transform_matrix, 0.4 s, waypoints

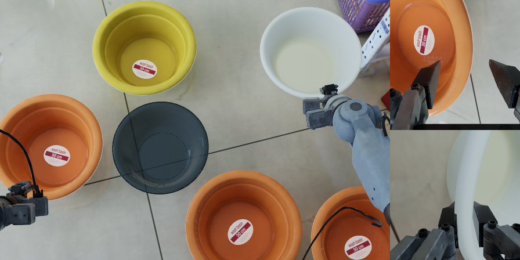R 630 -378 86, 59 -2 -81, 80 14 58, 16. L 346 400 158, 33 -13 -94, -94 0 -33, 55. Camera 92 10 1440, 31 -1 -95, -4 -100 0
right matrix: -0.107 0.802 0.587 0.630 0.989 0.144 -0.017 -0.378 -0.098 0.579 -0.809 0.086; gripper: 0.016
left matrix: -0.040 -0.944 0.326 0.346 -0.992 -0.002 -0.126 0.400 0.119 -0.329 -0.937 0.158; gripper: 0.055

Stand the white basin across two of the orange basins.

right matrix: -0.107 0.804 0.585 0.627 0.989 0.146 -0.020 -0.378 -0.101 0.576 -0.811 0.085; gripper: 0.000
left matrix: -0.039 -0.944 0.326 0.346 -0.992 -0.003 -0.125 0.400 0.119 -0.329 -0.937 0.158
